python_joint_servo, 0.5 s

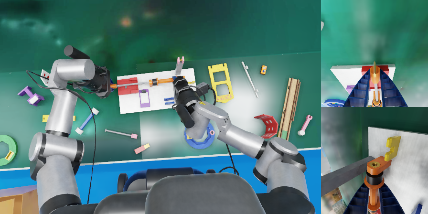R joints -29 -28 56 -89 6 46 66, 453 -50 45, 68 20 -70, -71 -7 -71, 17. L joints -44 31 -20 -54 55 80 -9, 442 210 48, 2 -27 -96, 100 6 1, 18. Camera 184 21 1071, 15 -1 -99, -6 -100 0
right.servo_j([-0.512, -0.497, 0.975, -1.560, 0.108, 0.796, 1.159])
right.gripper.move(0.017)
left.servo_j([-0.769, 0.537, -0.346, -0.943, 0.964, 1.395, -0.164])
left.gripper.move(0.018)

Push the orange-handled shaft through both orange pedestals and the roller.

right.gripper.move(0.000)
left.servo_j([-0.772, 0.520, -0.354, -0.954, 0.954, 1.397, -0.187])
left.gripper.move(0.000)
